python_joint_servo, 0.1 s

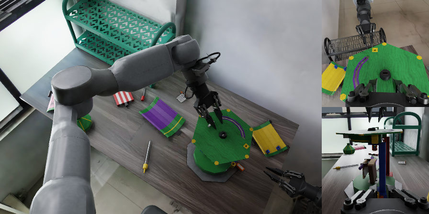R joints -17 47 -39 48 57 26 -74, 523 -118 129, 6 97 -24, 100 -7 0, 19. L joints -18 -47 56 -67 -36 0 78, 525 114 259, -18 -68 -71, -96 27 -1, 33. Camera 62 53 1073, 43 28 -86, 54 -84 0
right.servo_j([-0.292, 0.814, -0.684, 0.842, 1.003, 0.452, -1.293])
right.gripper.move(0.019)
left.servo_j([-0.318, -0.829, 0.976, -1.161, -0.621, -0.006, 1.364])
left.gripper.move(0.033)

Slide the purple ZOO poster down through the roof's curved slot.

right.gripper.move(0.020)
left.servo_j([-0.328, -0.733, 0.968, -1.239, -0.593, -0.028, 1.333])
left.gripper.move(0.026)
